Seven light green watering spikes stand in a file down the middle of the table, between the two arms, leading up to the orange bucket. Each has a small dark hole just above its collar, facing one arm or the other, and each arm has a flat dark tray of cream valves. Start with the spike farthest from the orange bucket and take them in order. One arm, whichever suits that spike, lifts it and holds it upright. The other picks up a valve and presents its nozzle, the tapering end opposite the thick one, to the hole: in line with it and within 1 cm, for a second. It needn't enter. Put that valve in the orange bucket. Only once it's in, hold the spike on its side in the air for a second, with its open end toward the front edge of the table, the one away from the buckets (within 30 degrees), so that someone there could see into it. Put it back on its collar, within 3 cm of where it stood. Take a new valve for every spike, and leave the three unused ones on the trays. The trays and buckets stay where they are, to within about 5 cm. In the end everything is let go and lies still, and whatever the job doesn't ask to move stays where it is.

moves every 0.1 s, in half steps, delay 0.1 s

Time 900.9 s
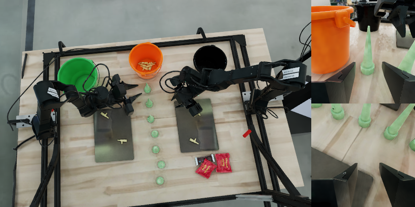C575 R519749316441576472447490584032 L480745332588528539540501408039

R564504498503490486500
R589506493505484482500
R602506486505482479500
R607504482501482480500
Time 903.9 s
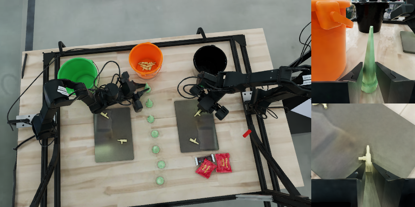C575 R549756309464586464430501571009 L490747336588527539540501408017

R490474501501508499493 L491478487
R484474504501514499493 L489478488
R477476505501518499493 L489480485500506500490
R476478506503518497493 L489478485501510501490
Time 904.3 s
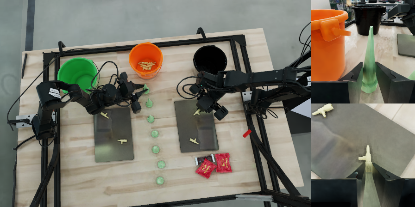C575 R547751309463587467434501576009 L488743334588527538540501408017

R477480505504516499493 L492478486501512501490
R477478505503518500493 L491480487500510500490
R477478505501518501493 L491478487500510500490
R477478505501518501493 L491478484500510500490
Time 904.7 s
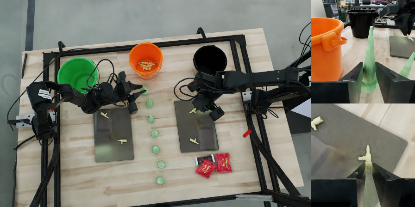C575 R542747311460588474445500584009 L487738331591527531532500405017

R479480506501518501493 L491478484501510501490
R477478505501518501493 L489480485501508501490
R476476503501518501493 L489480485501508501490
R477478505501518501493 L491478487500508500490
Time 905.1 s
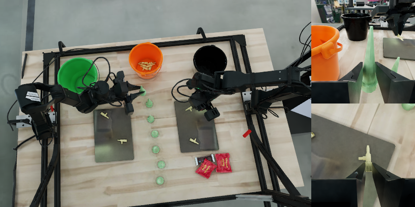C575 R537743311457588481456498590009 L485734328593527526526501404017

R477478505500520503493 L492478486500510500490
R477480505500520503493 L492478486500510500490
R477480505500520503493 L489480485501510501490
R477478505500518503493 L489478485500510500490
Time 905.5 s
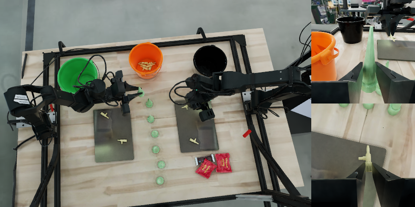C575 R533739312454588487469497595009 L483729325594527519520501402017

R479478506498518504493 L491478484500510500490
R477478505500518506493 L489478485500508500490
R486488502500512503493 L495488491
R494496500 L497498497
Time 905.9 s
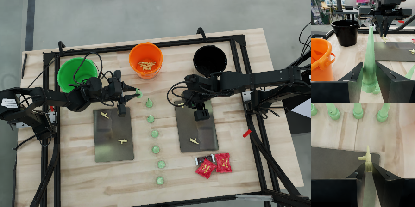C575 R529736313451587493480496598009 L482726322595526514514500401017

hold
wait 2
R484494504500504503493
R443482512497514506493
R390468523497528511493
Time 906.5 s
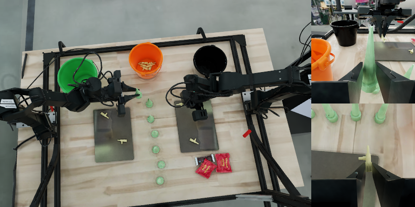C575 R524735314450586494483497598009 L482726322595526514514501401017

R356466531495538515493
R349476532494540517493
R369484527494532517493
R413494518495522513493
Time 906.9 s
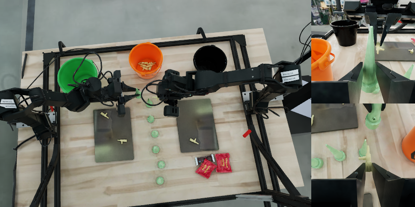C575 R496731319441580505509500600009 L482726322595527514514501401017

R463498510497510506493
R491498503
hold
hold
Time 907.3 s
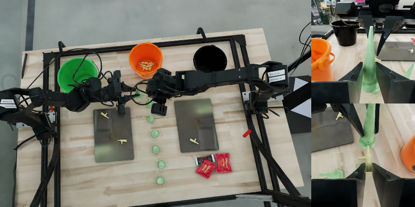C575 R492731321439579507513501599009 L482726322595527514514501401017

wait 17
R506500500
R511498500
R514498498
R513498499
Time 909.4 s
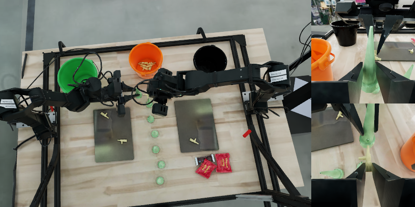C575 R493730320439579507513501599009 L482726322595527514514501401017

R516494499
R520488498
R521484496
R517480498
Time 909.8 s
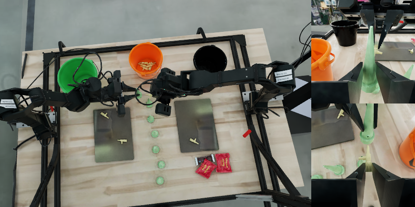C575 R496728320439579507513501599009 L482726322595527514514501401017

R508486500
R503494500
hold
hold
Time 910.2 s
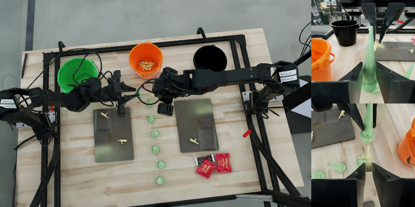C575 R497726320439579507513501599009 L482726322595527514514501401017

hold
R498500504
R492498515500502497493
R482494531502506493493
R473490547500510489493
R468486560499512487493
R469488570498512489493
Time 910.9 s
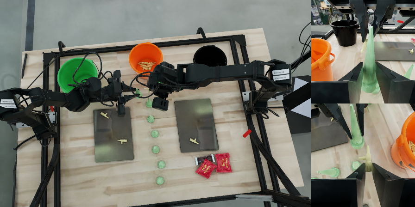C575 R493724328445583510519500598009 L482726322595527514514501401017

R472490578498512486493
R476492586496514484493
R483494587496514484493
R490498586495514486493
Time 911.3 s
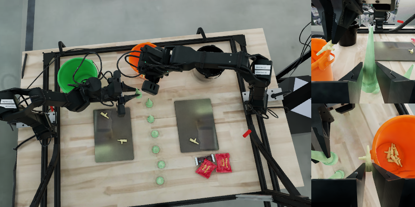C575 R488723345455588513529500596009 L482726322595527514514501401017

R496500581496512487493
R502502572495512489493
R504504560496510490493
R504502543496508493493
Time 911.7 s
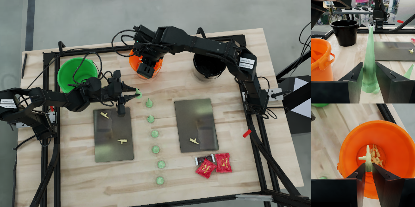C575 R488723360463592514537501593009 L482726322595527514514501401017

R502502526497504494493
R501502510
hold
hold
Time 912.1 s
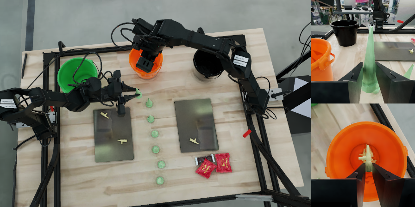C575 R488724363466593514539501592009 L482726322595527514514501401017

hold
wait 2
R499510501
R496522501499500496493
R497530500496500493493
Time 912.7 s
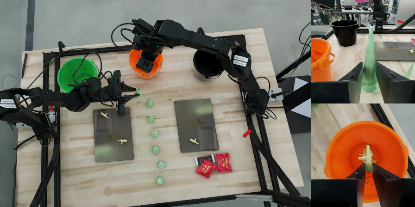C575 R488726363466593513539501592009 L482726322595527514514501401017

R497530500496500493493
R496528501497500494493
R496528501497500494493
R499528501496500493493
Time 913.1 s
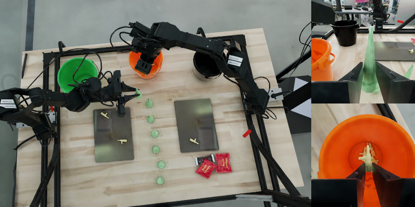C575 R487731363471595511539501592009 L482726322595527514514501401017

R496528501497500494493
R496528501499500493493
R496528501499500493493
R496528501497500494493
